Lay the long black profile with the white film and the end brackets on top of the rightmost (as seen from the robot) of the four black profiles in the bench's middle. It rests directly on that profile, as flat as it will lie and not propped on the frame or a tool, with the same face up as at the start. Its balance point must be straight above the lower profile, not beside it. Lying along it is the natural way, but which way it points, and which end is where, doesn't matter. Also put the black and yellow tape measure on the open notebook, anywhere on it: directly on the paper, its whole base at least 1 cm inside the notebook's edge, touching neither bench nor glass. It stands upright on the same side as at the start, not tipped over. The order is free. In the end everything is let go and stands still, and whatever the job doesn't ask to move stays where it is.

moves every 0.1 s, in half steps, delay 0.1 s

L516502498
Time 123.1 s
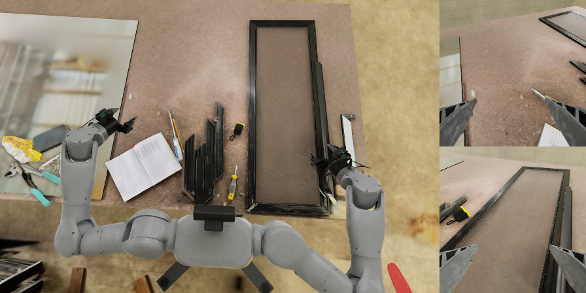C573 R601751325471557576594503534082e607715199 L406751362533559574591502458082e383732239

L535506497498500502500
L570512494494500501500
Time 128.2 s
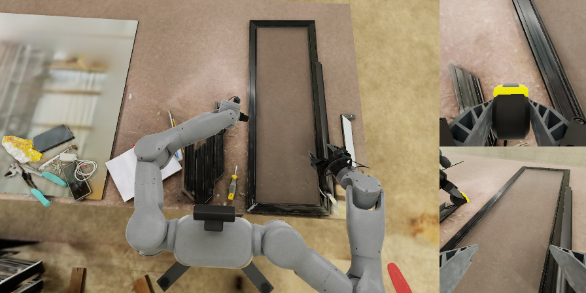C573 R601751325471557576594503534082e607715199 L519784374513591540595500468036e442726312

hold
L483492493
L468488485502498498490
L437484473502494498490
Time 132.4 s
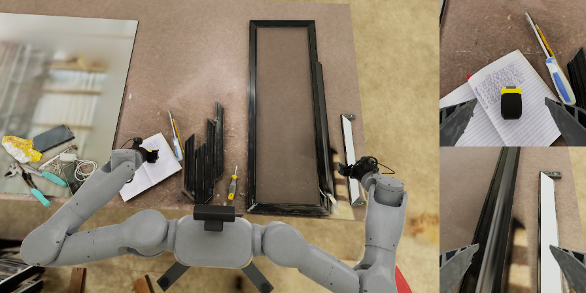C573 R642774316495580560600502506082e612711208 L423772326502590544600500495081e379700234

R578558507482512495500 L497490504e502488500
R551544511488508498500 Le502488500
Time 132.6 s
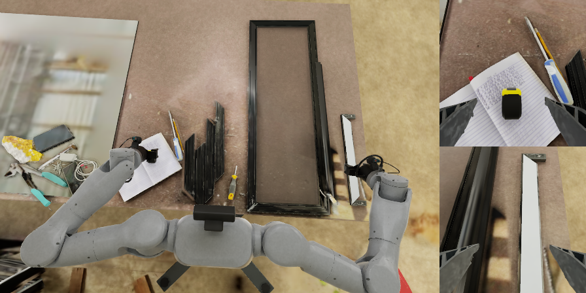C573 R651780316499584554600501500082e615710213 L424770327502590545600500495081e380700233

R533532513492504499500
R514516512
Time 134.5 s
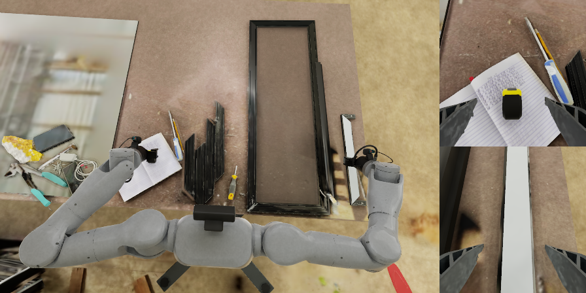C573 R656796327501586550600501497070e619709233 L423769327502589545600500495081e380699233

R500522512
R501512504500500500460
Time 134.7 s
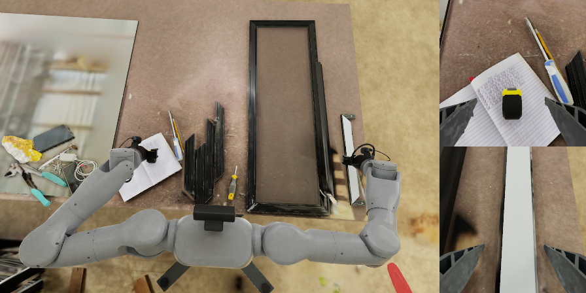C573 R656798329501587550600500498069e619709237 L423769327502589545600500495081e380699233

R502504500500500500460
R504502499500502500460
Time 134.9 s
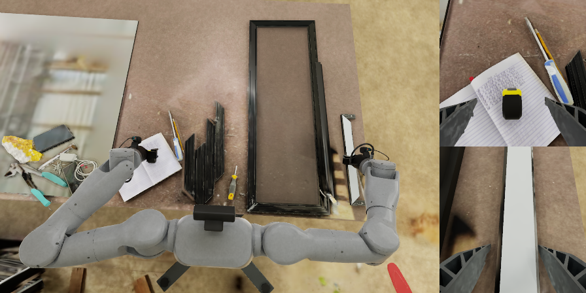C573 R656799330501587550600500498049e619709238 L423769327502589545600500495081e380699233

R502502498500502500460
R502502498500500500460
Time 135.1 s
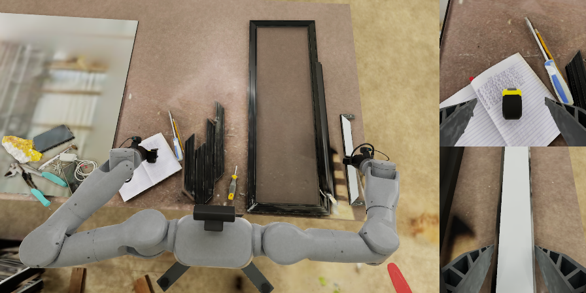C573 R656799330501587550600500497044e619709238 L423769327502589545600500495081e380699233

R502502498500500500460
R502482498
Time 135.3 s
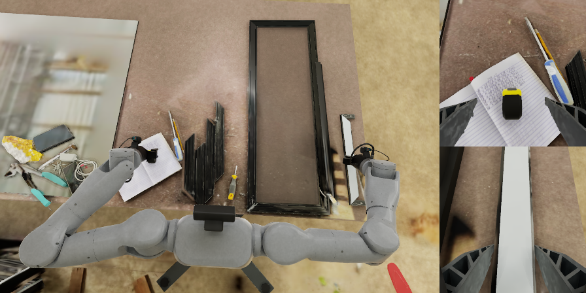C573 R656799330501587550600501497044e619709238 L423769327502589545600500495081e380699233

R502462498
R504446499
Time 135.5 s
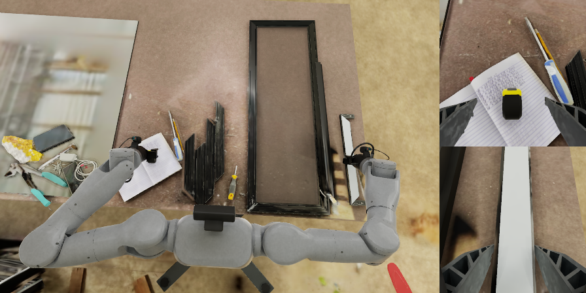C573 R656798330501587549600500498044e619709237 L423769327502589545600500495081e380699233

R507446497
R506466499
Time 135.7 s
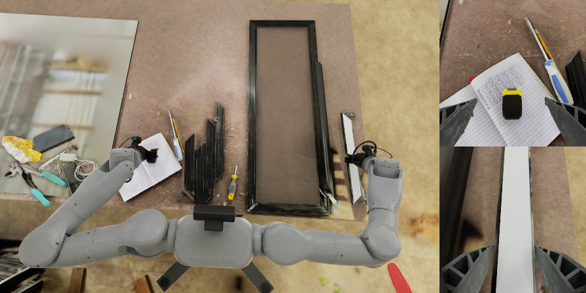C573 R655793330501587549600500498044e619709235 L423769327502589545600500495081e380699233

R506486499
R507498495
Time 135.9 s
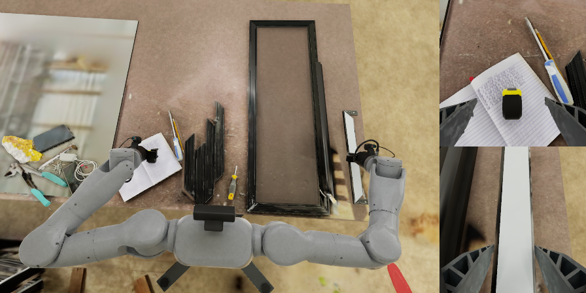C573 R655790330501587549600500498044e619709234 L423769327502589545600500495081e380699233

R507498495
R507498495
R507498495
R507498495
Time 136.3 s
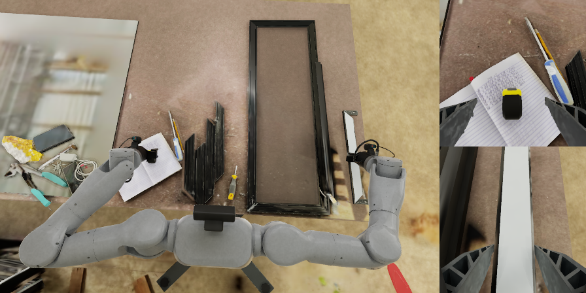C573 R655790330500587549600501498044e619709234 L423769327502589545600500495081e380699233

R505498497
R504498499
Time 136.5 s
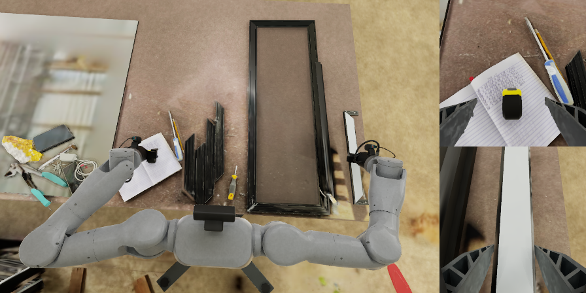C573 R656790330501587550600501497044e619709233 L423769327502589545600500495081e380699233

R502500498
hold
R486492502
R471484508
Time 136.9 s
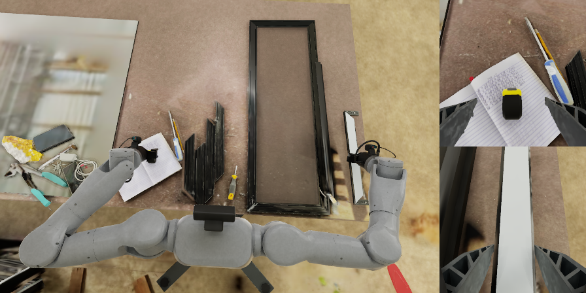C573 R656789329501587549600500497044e619709233 L423769327502589545600500495081e380699233

R437472517
R414466522
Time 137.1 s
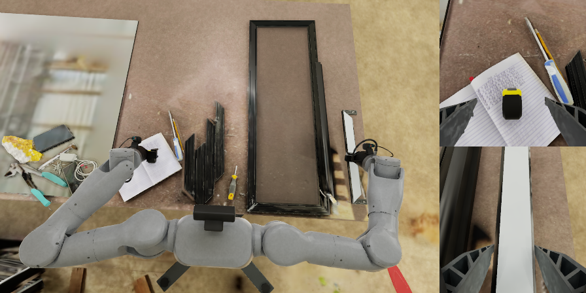C573 R652788330502587549600500497044e619709231 L423769327502589545600500495081e380699233

R387470530
R376476531
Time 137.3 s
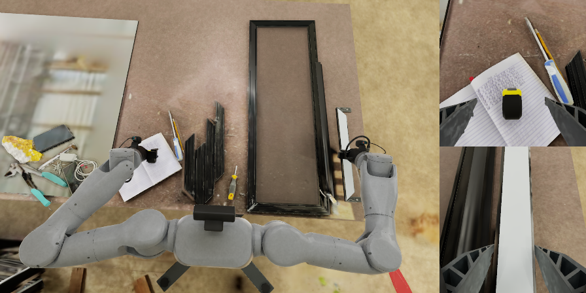C573 R645785332502587549600500497044e619709229 L423769327502589545600500495081e380699233

R368486531
R368494531
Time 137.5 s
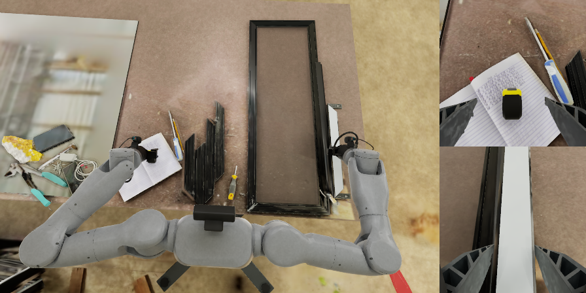C573 R630782336502587550600500496044e618710228 L423769327502589545600500495081e380699233

R364500533
R359500536500494500490
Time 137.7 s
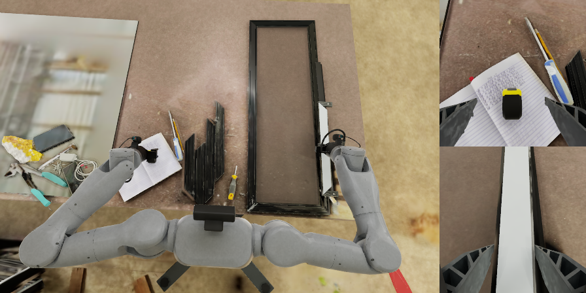C573 R617782339502587550600500495044e619710230 L423769327502589545600500495081e380699233

R359500536500492498490
R360500534500492498490
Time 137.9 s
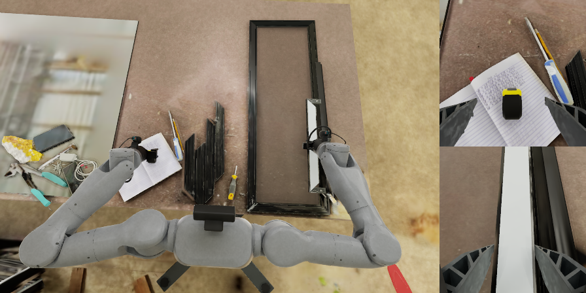C573 R604782342502587550600500495044e619709235 L423769327502589545600500495081e380699233

R358502532498494500490
R358504532498494500490
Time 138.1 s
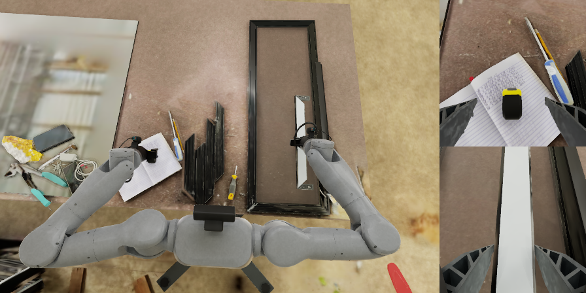C573 R591782346502586550600500495044e619707243 L423769327502589545600500495081e380699233

R358502534500492500490
R358502532500492500490
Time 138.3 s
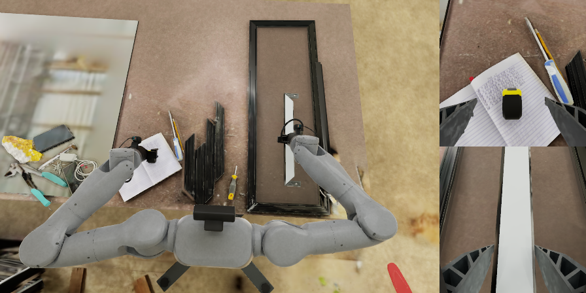C573 R578782349502587550600500495044e617706253 L423769327502589545600500495081e380699233

R358502532498494498490
R354504529498494498490
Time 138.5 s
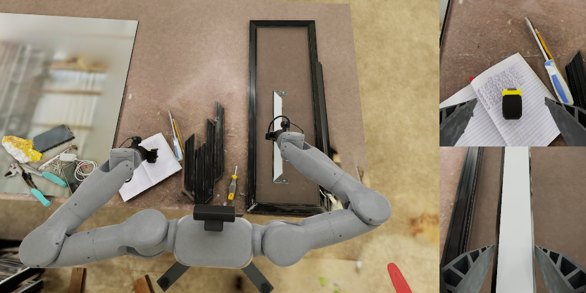C573 R565782353502587550600500495044e614704264 L423769327502589545600500495081e380699233

R356502532500492500490
R356502530500494500490
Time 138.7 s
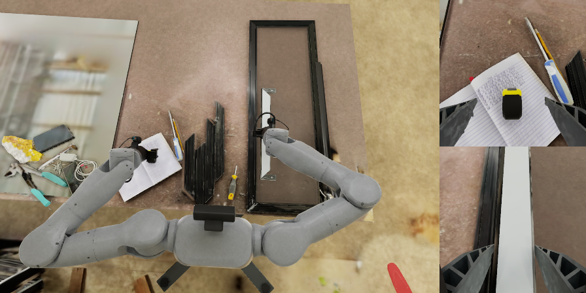C573 R551782356502587550600500496044e608703275 L423769327502589545600500495081e380699233

R358502530
R354504529500494500490
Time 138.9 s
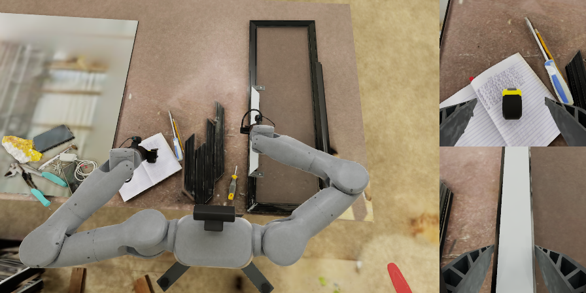C573 R539782359502587550600500496044e601703286 L423769327502589545600500495081e380699233

R356510530500494500490
R359516528
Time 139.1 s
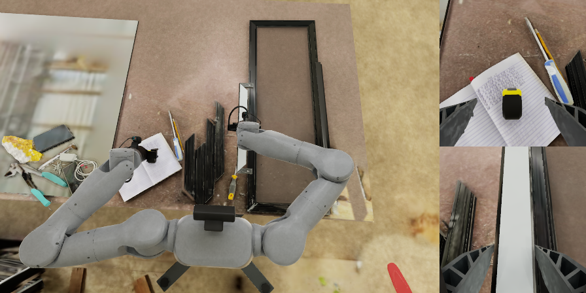C573 R525782363502586550600500496044e591704295 L423769327502589545600500495081e380699233

R384542518
R411566511
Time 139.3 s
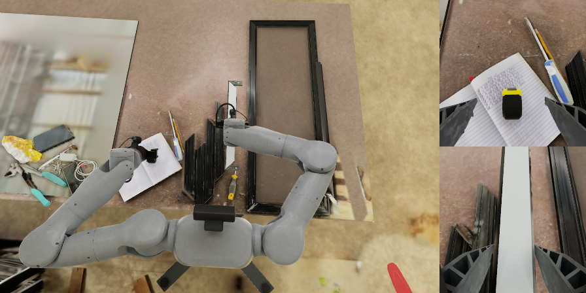C573 R513784366501586551600500497044e581706301 L423769327502589545600500495081e380699233

R451566501
R477552495
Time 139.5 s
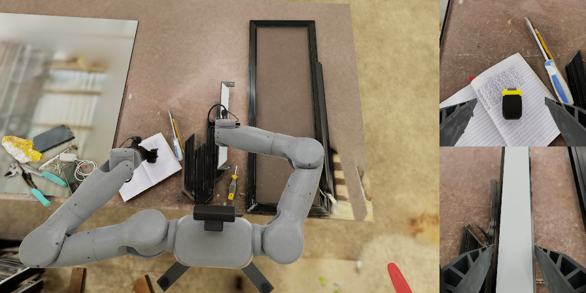C573 R506790367501586551600500498044e574710304 L423769327502589545600500495081e380699233

R492532497
R494522497
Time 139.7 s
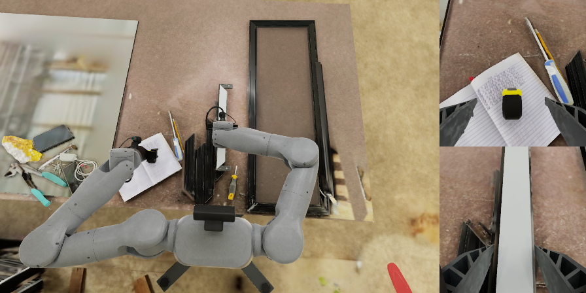C573 R505794367501586550600500498044e572712305 L423769327502589545600500495081e380699233

R494510499
R494506497
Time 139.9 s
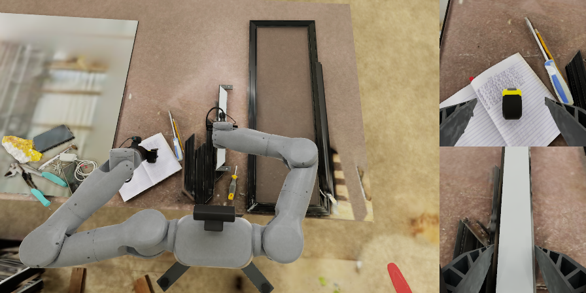C573 R505796367501587550600500498044e572713305 L423769327502589545600500495081e380699233

R494504497
R494502497
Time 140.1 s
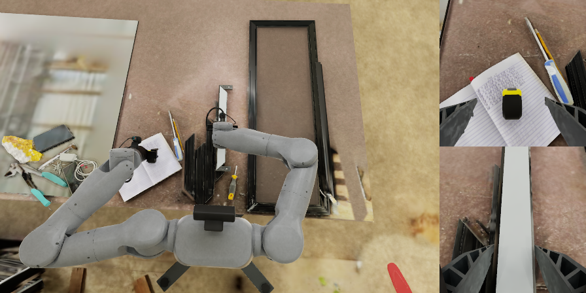C573 R505796367501587550600500498044e572713305 L423769327502589545600500495081e380699233

R496502497
hold
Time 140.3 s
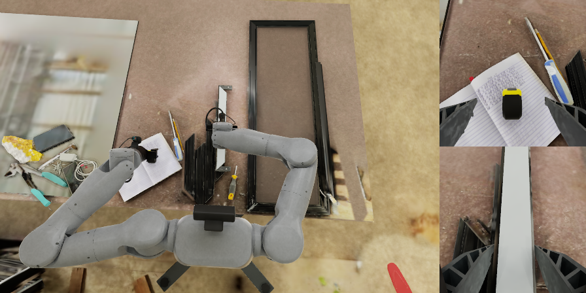C573 R504797367501587550600500498044e571713305 L423769327502589545600500495081e380699233

hold
R498500500500500500518
R498500500500500500518
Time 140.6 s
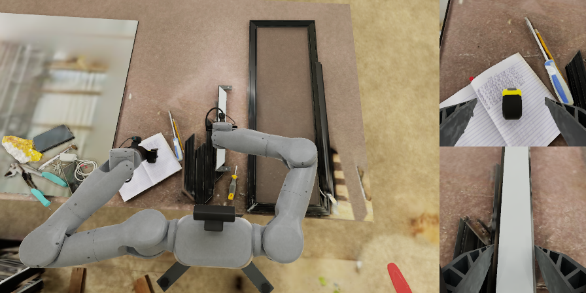C573 R504797367501587550600500498045e571713305 L423769327502589545600500495081e380699233

R500500500500500500515
hold
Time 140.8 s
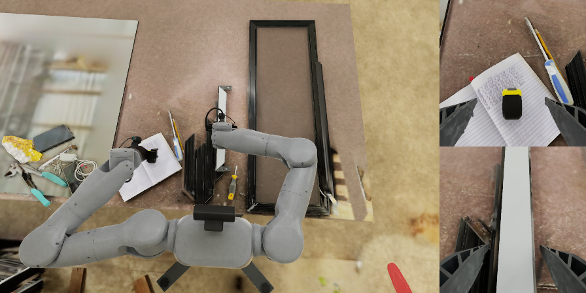C573 R504797367501587550600500498060e571713305 L423769327502589545600500495081e380699233

hold
hold
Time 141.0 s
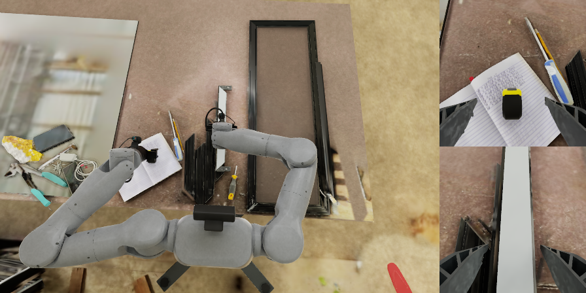C573 R504797367501586550600500498061e571713305 L423769327502589545600500495081e380699233

hold
R500478500498500500511
R500454500498500500511
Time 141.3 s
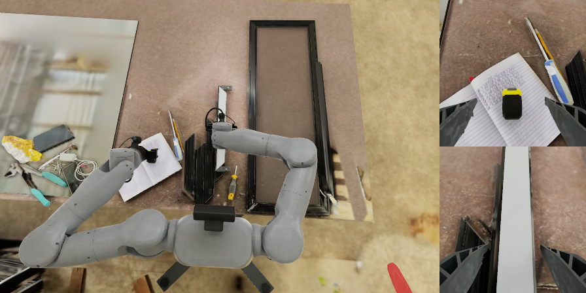C573 R504796367501587550600500498063e571713305 L423769327502589545600500495081e380699233

R499420504502500500516
R505404505502500500511
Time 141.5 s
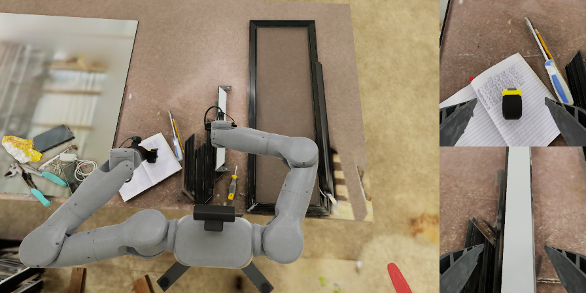C573 R503791366501587549600500499073e572710305 L423769327502589545600500495081e380699233

R505414507502500500507
R505434507
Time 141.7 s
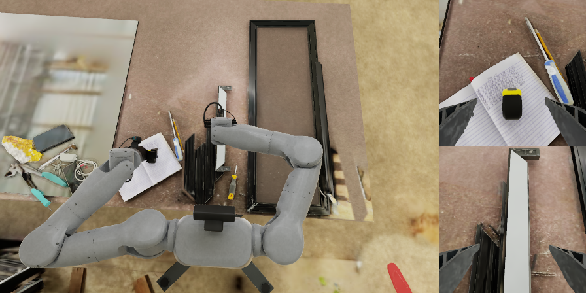C573 R503782367501587549600500499081e573706305 L423769327502589545600500495081e380699233

R506466503
R506488503
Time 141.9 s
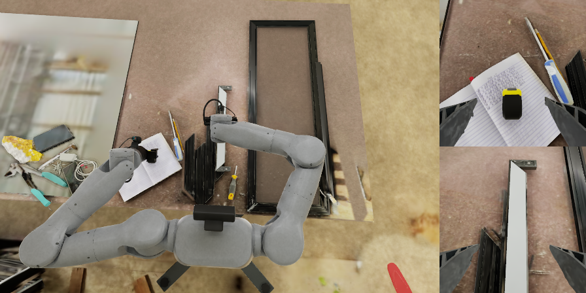C573 R503776367501587550600500499082e574704305 L423769327502589545600500495081e380699233

R508498499
R506500499
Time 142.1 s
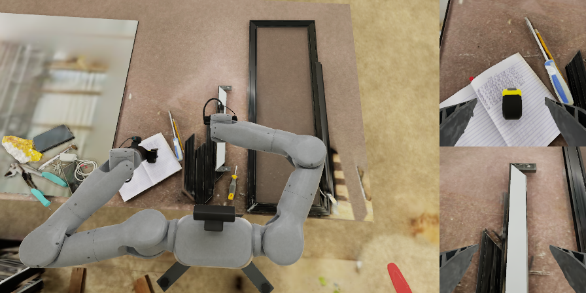C573 R503775367501586550600500499082e574703305 L423769327502589545600500495081e380699233

R506500501
R506500501
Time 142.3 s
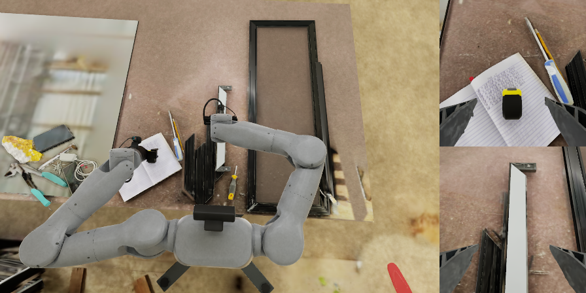C573 R503775367501587550600500499082e574703305 L423769327502589545600500495081e380699233

R506500501
R506500501
R506500501
R504500501
hold
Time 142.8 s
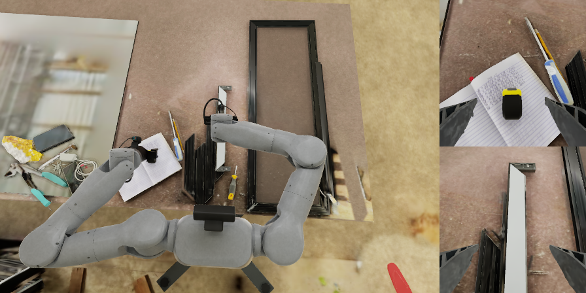C573 R504775367501587550600500499082e574703305 L423769327502589545600500495081e380699233

hold
hold
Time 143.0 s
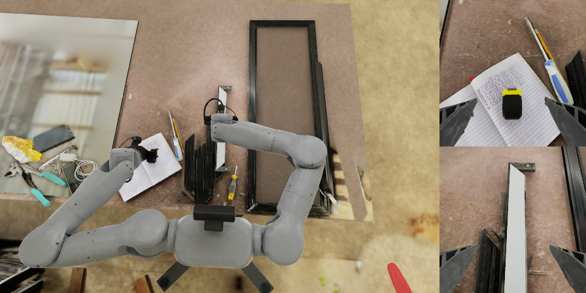C573 R504776367501587550600500499082e574703305 L423769327502589545600500495081e380699233

hold
hold
